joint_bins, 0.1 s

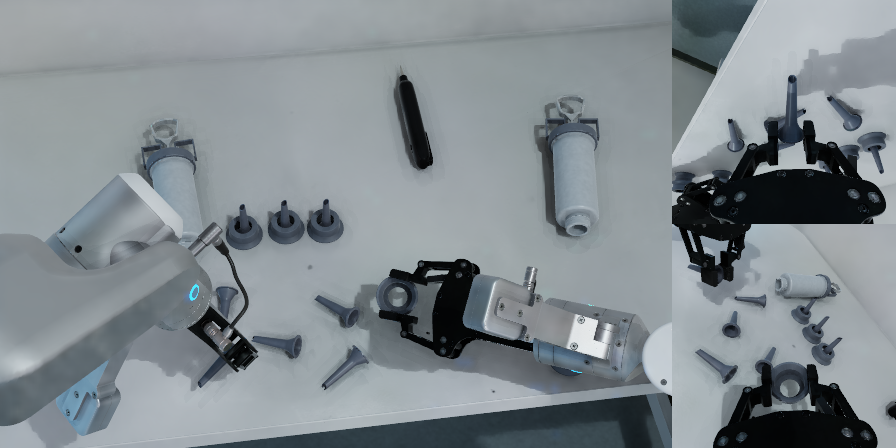R joints 57 37 -85 -68 33 -20 18, 563 -33 64, 47 84 -28, 82 -29 49, 31. L joints -92 33 108 -78 98 -54 12, 527 125 55, 20 -24 -95, 78 63 1, 20. Camera 110 57 802, 59 -4 -81, -6 -100 0

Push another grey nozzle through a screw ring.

130 131 124 120 98 129 106 71 141 136 112 120 87 141 86 0
